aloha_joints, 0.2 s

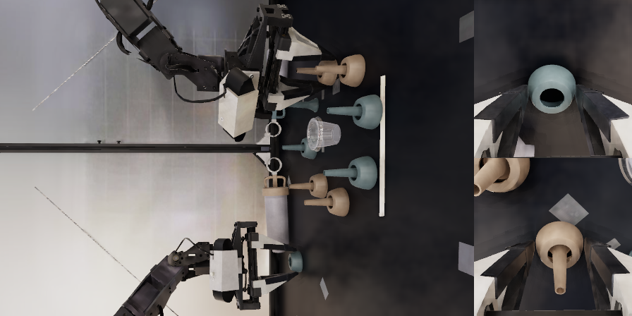R joints -21 17 24 -1 49 -65, 129 -108 15, 0 1 -100, 70 72 0, 39. L joints 46 17 24 0 50 121, 268 210 17, 0 1 -100, -26 97 1, 36. Camera -311 7 198, 99 2 -14, -14 0 -99
[0.807, 0.289, 0.413, 0.004, 0.875, 2.117, 0.62, -0.358, 0.295, 0.412, -0.012, 0.863, -1.136, 0.67]

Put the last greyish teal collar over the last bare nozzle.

[0.764, 0.247, 0.320, 0.002, 1.000, 2.052, 0.44, -0.358, 0.278, 0.390, -0.011, 0.900, -1.130, 0.83]
